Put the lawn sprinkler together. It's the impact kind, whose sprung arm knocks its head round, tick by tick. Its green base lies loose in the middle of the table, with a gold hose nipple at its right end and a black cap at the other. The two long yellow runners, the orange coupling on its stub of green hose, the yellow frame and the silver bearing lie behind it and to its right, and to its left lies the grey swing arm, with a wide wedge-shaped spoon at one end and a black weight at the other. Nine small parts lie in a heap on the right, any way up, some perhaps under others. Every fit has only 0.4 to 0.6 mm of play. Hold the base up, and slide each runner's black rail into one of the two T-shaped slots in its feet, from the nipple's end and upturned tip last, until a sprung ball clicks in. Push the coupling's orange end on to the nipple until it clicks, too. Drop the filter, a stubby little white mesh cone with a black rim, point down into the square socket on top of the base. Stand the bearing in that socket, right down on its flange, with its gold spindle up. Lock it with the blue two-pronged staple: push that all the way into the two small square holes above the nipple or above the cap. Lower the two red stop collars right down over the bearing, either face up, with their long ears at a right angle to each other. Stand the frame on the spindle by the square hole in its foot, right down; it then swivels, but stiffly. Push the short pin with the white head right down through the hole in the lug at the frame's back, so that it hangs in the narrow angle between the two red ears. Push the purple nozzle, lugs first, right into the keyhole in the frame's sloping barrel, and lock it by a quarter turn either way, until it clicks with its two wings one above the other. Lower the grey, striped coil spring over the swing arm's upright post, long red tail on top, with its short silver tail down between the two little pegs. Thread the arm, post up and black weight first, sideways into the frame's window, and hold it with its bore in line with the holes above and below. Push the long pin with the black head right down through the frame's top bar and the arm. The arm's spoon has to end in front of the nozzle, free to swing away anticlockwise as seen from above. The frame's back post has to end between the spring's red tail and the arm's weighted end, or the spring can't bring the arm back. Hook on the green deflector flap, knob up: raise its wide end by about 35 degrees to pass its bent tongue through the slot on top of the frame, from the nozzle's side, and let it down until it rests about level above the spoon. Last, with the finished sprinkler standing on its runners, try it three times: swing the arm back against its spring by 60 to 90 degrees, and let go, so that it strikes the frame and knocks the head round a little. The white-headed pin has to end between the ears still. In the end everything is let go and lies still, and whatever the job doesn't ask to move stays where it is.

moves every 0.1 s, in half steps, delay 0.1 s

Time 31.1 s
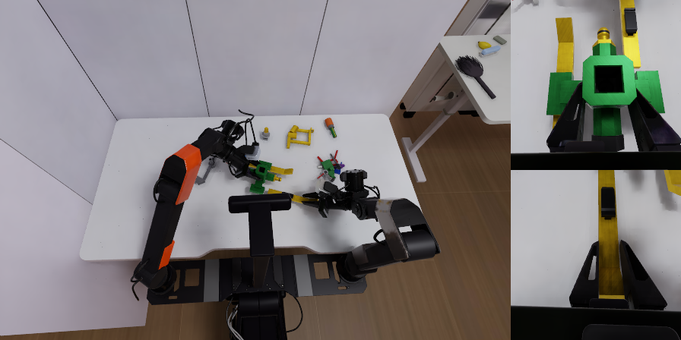C561 R547717343418552525531501595021 L513712364577559477472498404040

R496512493
R498510492
R499508494
R499508494
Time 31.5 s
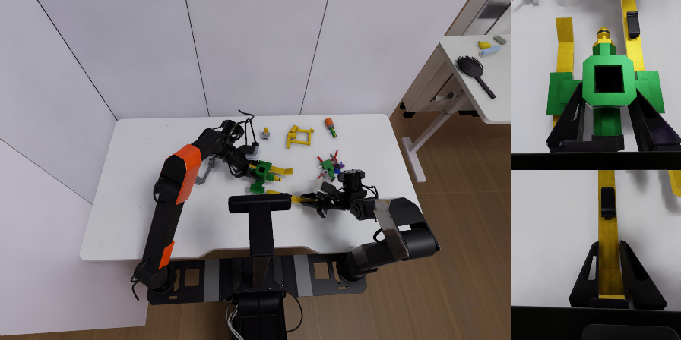C561 R546718342418552525530501596021 L513712364577559477472498404040

R498506496
R498504496
hold
hold
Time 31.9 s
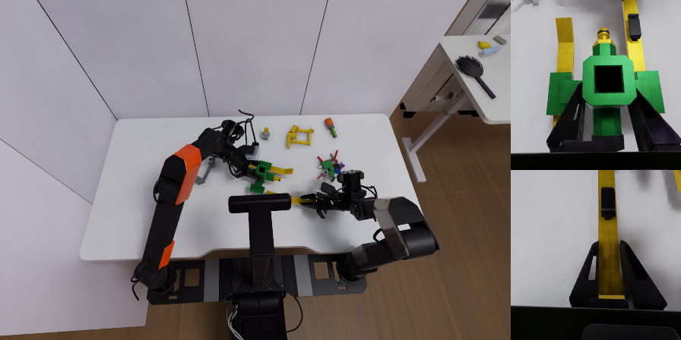C561 R546718342418552524529503596021 L513712364577559477472498404040

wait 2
R491498500501500502490
R484498499503502505490
R468496503
R462500504
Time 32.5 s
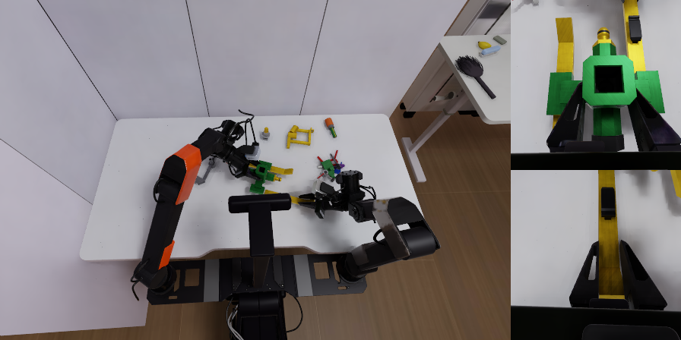C561 R544718342418551526531503595021 L513712364577559477472498404040

R462498504
R477500503
R480496506
R480494510504500503490
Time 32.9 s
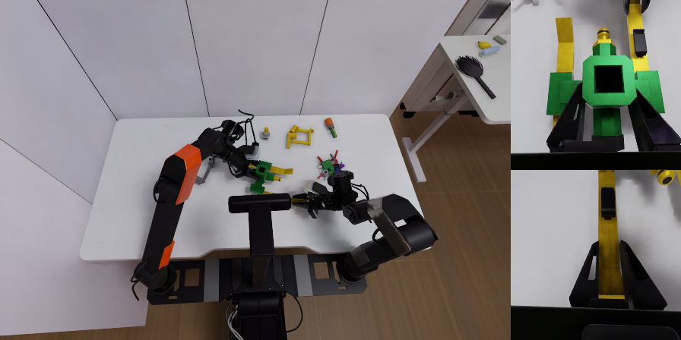C561 R538719342418551525531503595021 L513712364577559477472498404040

R479490511
R483494506
R485496506
R488494508
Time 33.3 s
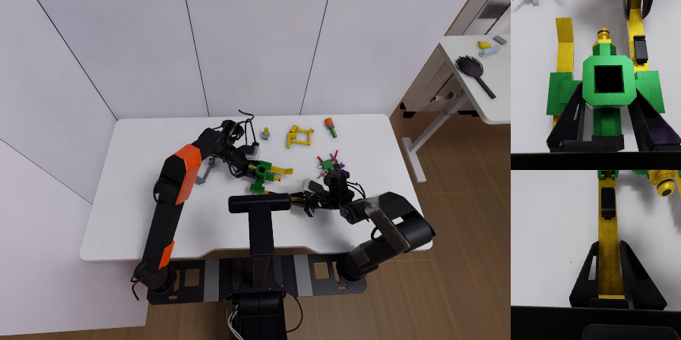C561 R535718344417550525531503595021 L513712364577559477472498404040

R488494506
R486492507
R488492506
R494494505
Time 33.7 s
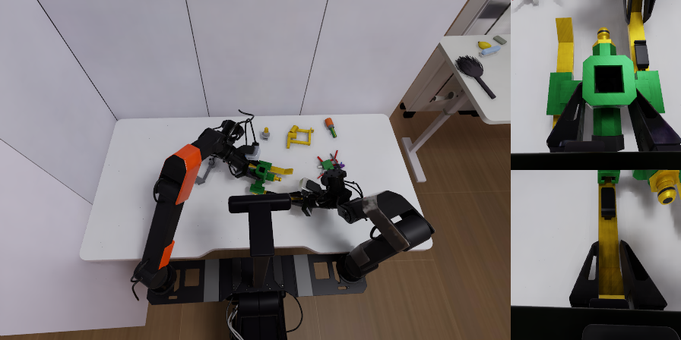C561 R533718344417550525530503595021 L513712364577559477472498404040

R498496505
R498494505
R498494505
R498494505
R499496503
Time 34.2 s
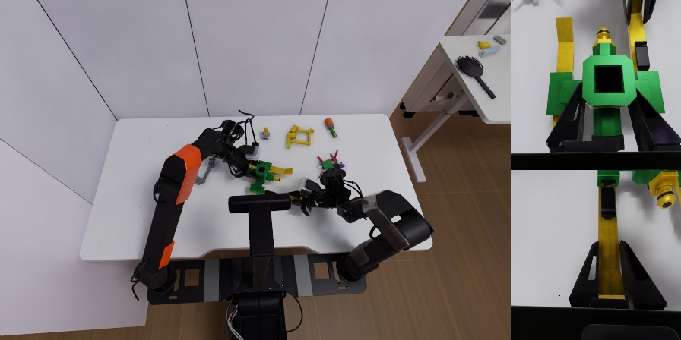C561 R533717344417550525530502595021 L513712364577559477472498404040

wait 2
R501500502
R502502499501500502490
R498502501
R494500501501498502490
R492500502
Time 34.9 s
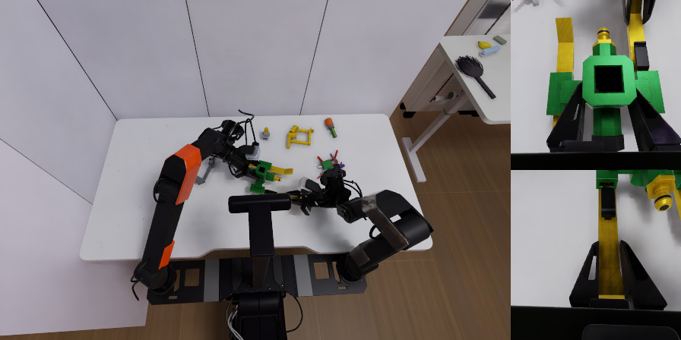C561 R533717345417549526530501595021 L513712364577559477472498404040

R492500502
R489500501
R487500502
R487498502
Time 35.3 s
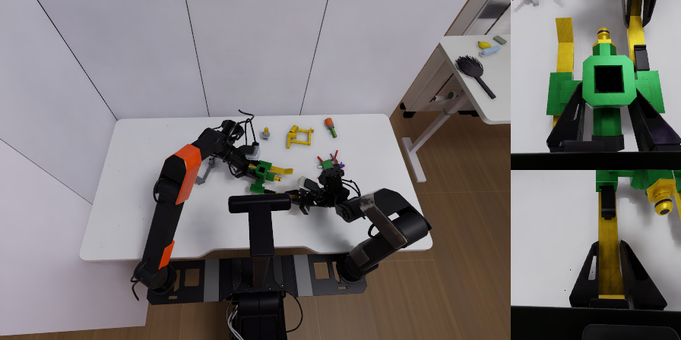C561 R531717345416549525530502595021 L513712364577559477472498404040

R490498503
R494498501
hold
hold
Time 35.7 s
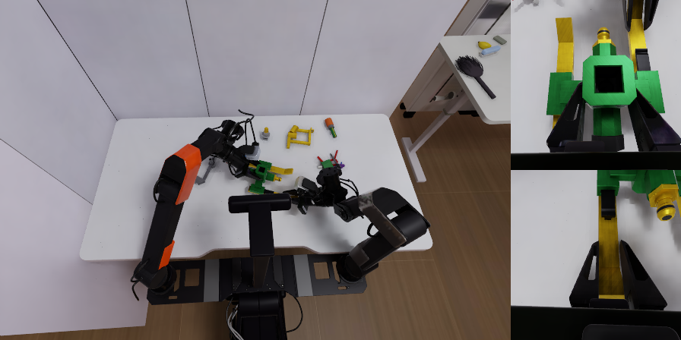C561 R530717346416549525530502596021 L513712364577559477472498404040

hold
R498502501
R498504501502498504490
R491502505
R483502506
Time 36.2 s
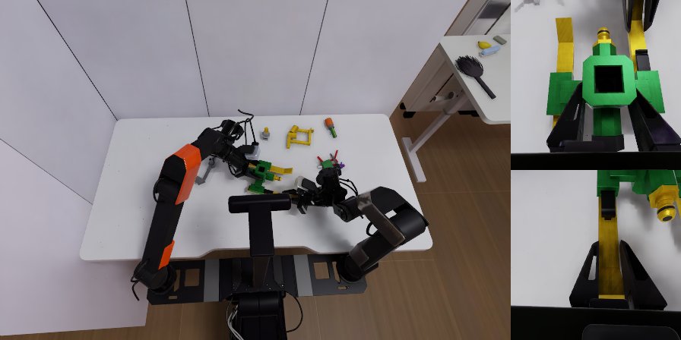C561 R529717346416548525529501596021 L513712364577560477473498404040

R477502507
R472498507
R471498506
R474500507
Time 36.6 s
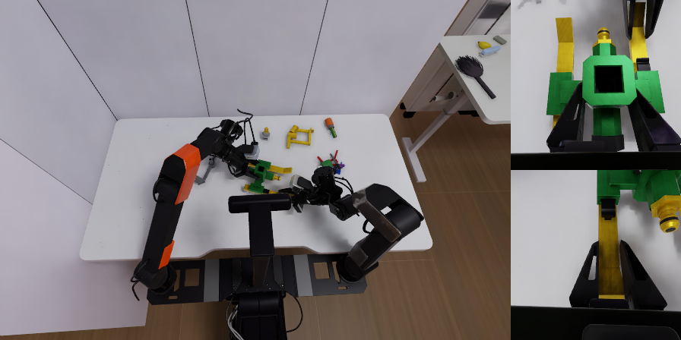C561 R526717348416548525529502596021 L513712365577560478473498404040

R481500503
R484500504
R484500504
R482498505
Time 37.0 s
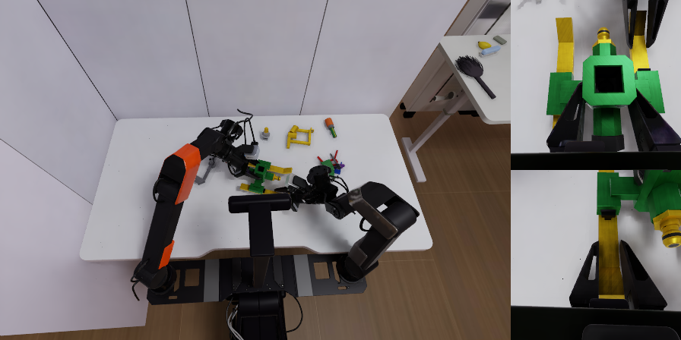C561 R522717348416548525529501596021 L513712365577560477473498404040

R487500502
R487500502
R487500502
R490500503
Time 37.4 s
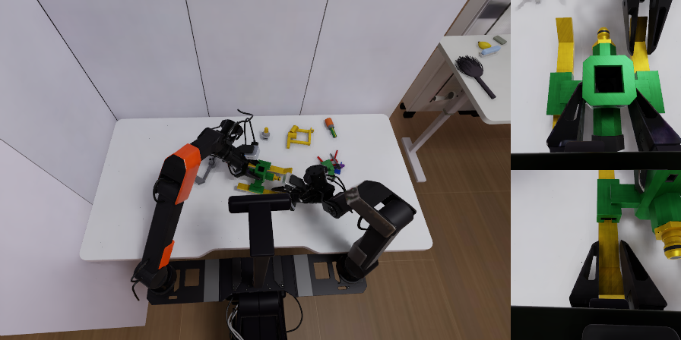C561 R520717349416548525529501596021 L513712365577560478473498404040

R492498502
R494498501 L503498496
R496498500 L503498496
R496498500 L504498498
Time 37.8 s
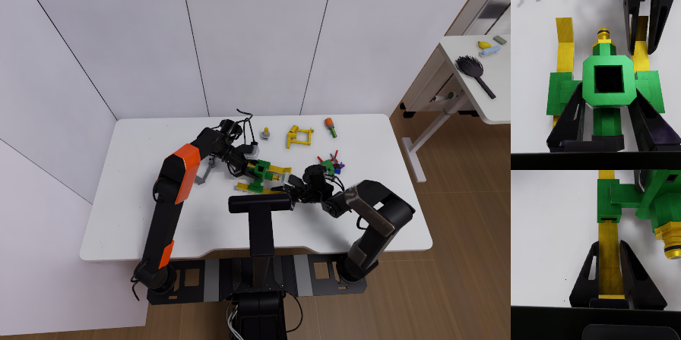C561 R520718349416548525529502596021 L512712365577560478473499404040

R496496500 L504496498
R496496500 L504498498
R496496500 L504496498
R496496500 L504496498
R496496500 L504496498
R496496500 L504496498
R496496500 L504496498
R496496500 L504496498
R496496502501498502516 L504496498
R496496502501498502516 L504496498
R498498501501498502513 L504498498
R505510493 L495502507
R506510495 L492502511
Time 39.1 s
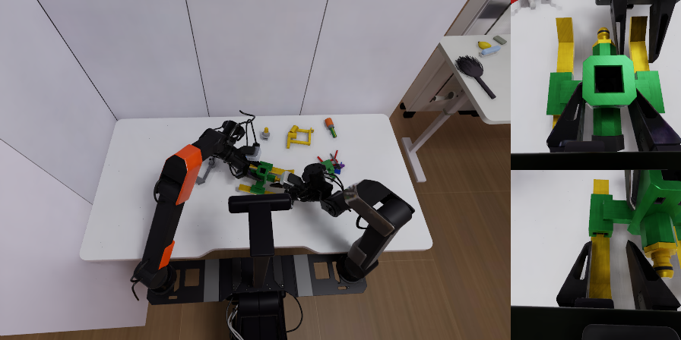C561 R518716350415546525529500596036 L514712363577559476471498404040

R505508497 L493502508
R504506498 L494500505
R502504499
hold
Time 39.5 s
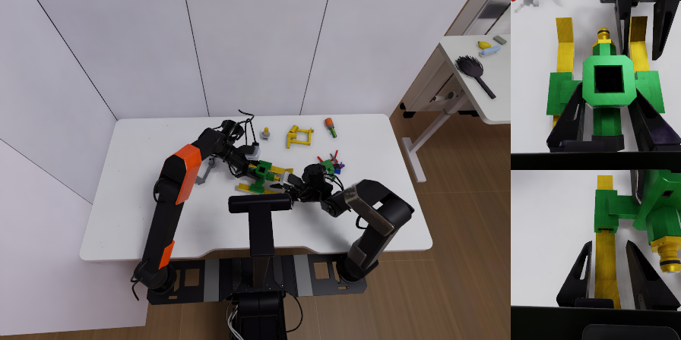C561 R518716350415546525528501596036 L514712364577559477472499404040

R515494494
R527488491
R542474494
R549460500503504501500
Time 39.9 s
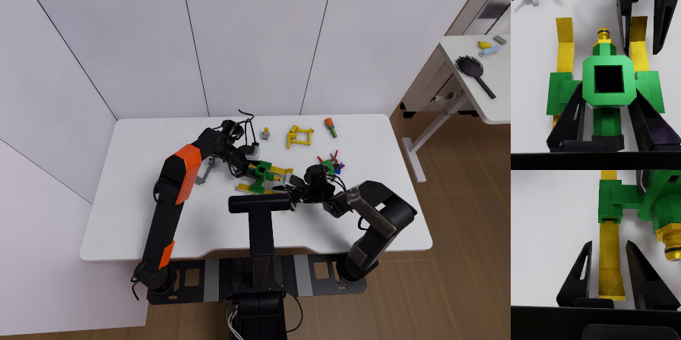C561 R521717348415548522527503596036 L513712364577559477472499404040

R540454529491520496500
R526448556482534491500
R521438568478540489500
R521434563476542488500
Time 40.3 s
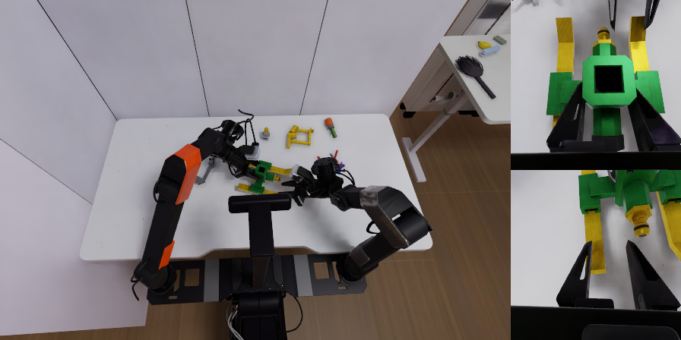C561 R528712352422557527541513590036 L513712364577560477472499404040

R528438555475544486500
R534446548475544486500
R537478542477544485500
R538504543479544486500
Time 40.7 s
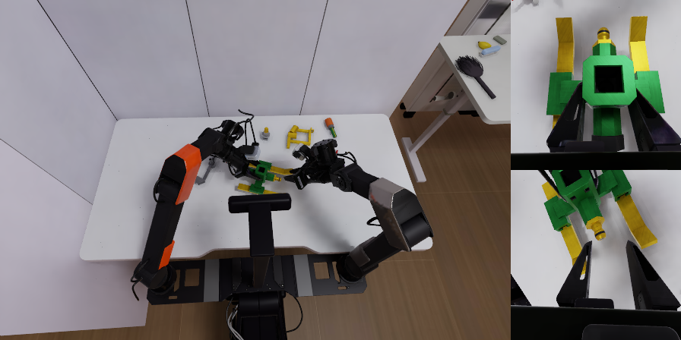C561 R535703361439571535568524570036 L513712364577560477472499404040

R543528536476546483500
R547534534475548481500
R548530532477548482500
R549530531479548481500
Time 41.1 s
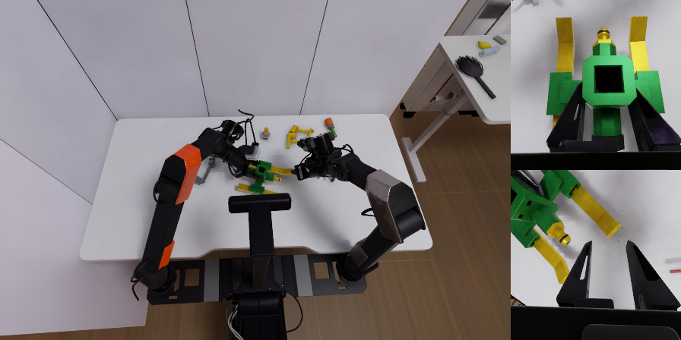C561 R543708367460583539589524539036 L513712364577560477472499404040

R552526527483548480500
R556524525485548479500
R557520523486548478500
R560518521488550477500
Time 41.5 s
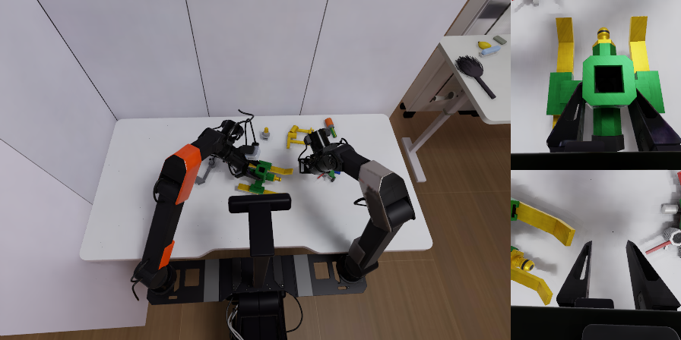C561 R554713371486592537599513504036 L513712364577560477472499404040

R549514517492540480500
R539510514494532483500
R521504510497518490500
R508500507501506497500
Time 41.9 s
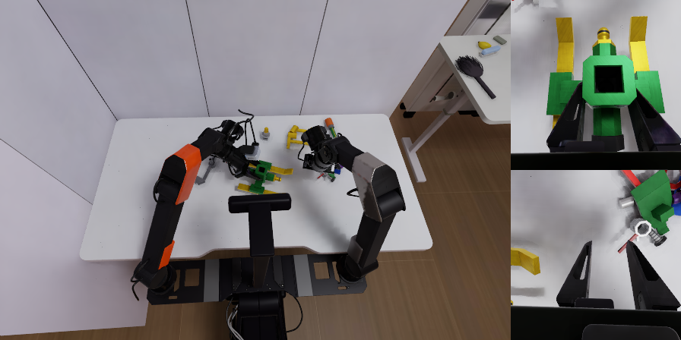C561 R563715373507594532598500478036 L513712364577560477472499404040

R503498505
R503496505
R504496503
R504496503
R504498503
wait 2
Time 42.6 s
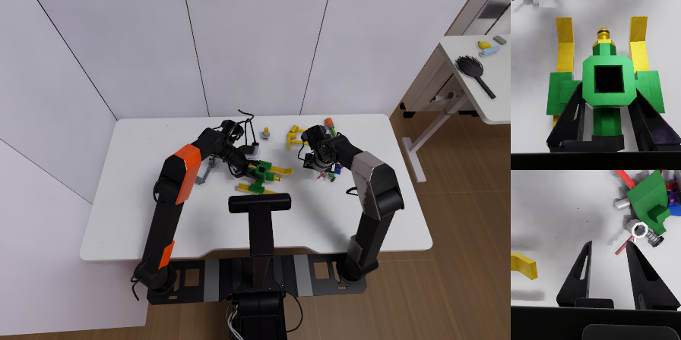C561 R564716373508594532597499477036 L513712364577560477472499404040

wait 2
R499494530505494504500
R498488557509488509500
R506480591515484512500
R514480610518482513500
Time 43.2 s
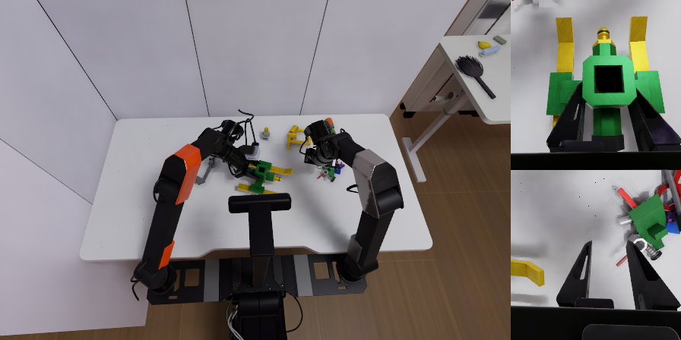C561 R563713380503593537598504483036 L513712364577560477472499404040

R529476618522482511500
R537476616524482508500
R548474610525482505506
R555472607526482502506
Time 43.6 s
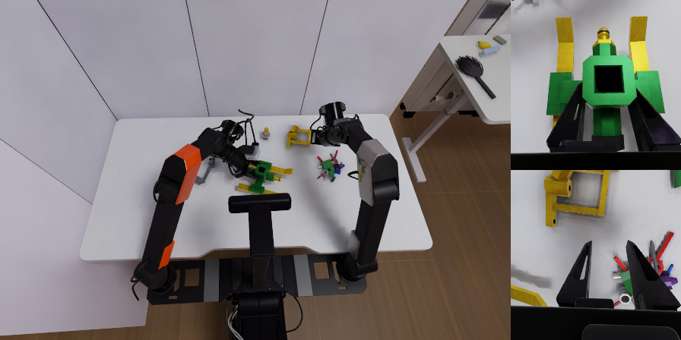C561 R567707401490585551599513499037 L513712364577560477472499404040

R560500600526484498500
R563532592525486496500
R563572575521486496500
R567596565519486493500
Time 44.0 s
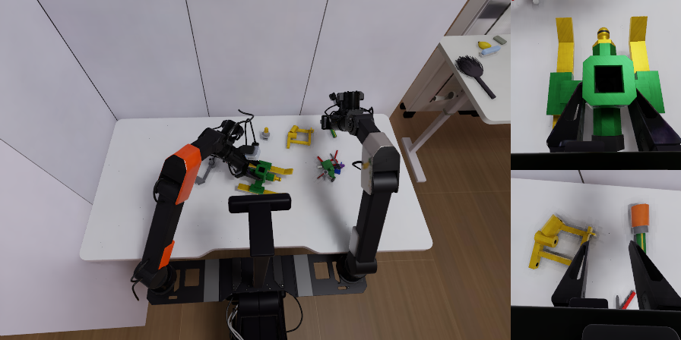C561 R577705421483572567598510515041 L513712364577560477472499404040

R563594544516488492500
R553582529512492494500
R531550511505496497500
R512526501
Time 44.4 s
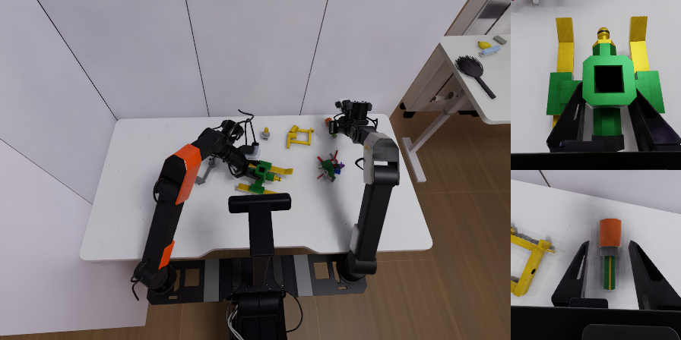C561 R588718430481565574597503523041 L513712364577560477472499404040

R496510497
R495504498
R495504498
R497502499
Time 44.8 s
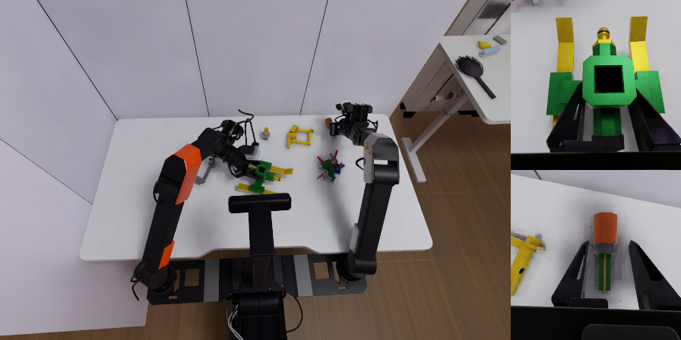C561 R589721430481565574597503523041 L513712364577560477472499404040

hold
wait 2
R492508511
R487518522503498501500
R486526530
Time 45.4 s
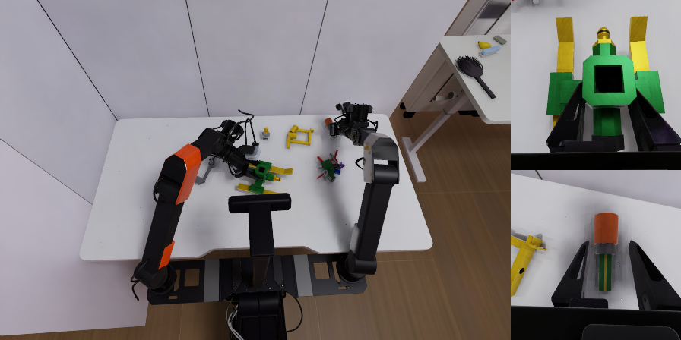C561 R589721431481564574597503523041 L513712364577560477472499404040

R486532530
R489526522
R492520515
R496510509
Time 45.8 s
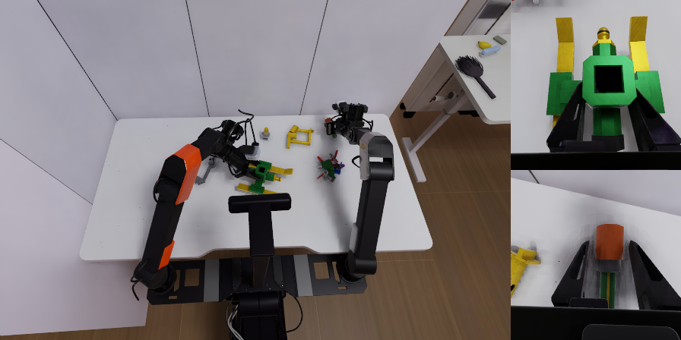C561 R587725435479564574597502525041 L513712364577560477472499404040

R498504505
R498500505
R497498504
R499498503502502499460
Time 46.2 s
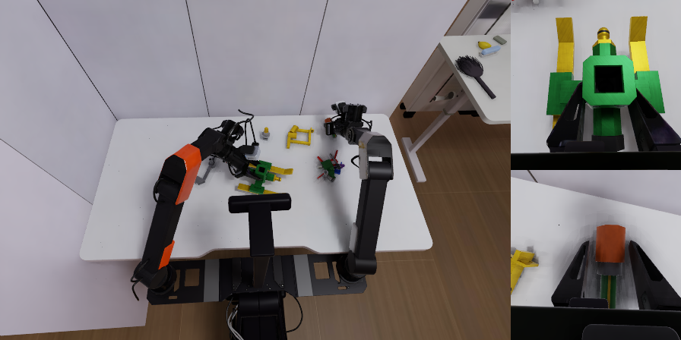C561 R587726436479564574597503525041 L513712364577560477472499404040

R499498503502502499460
R498500501500500500473
R498500501500500500473
R500500500500500500473
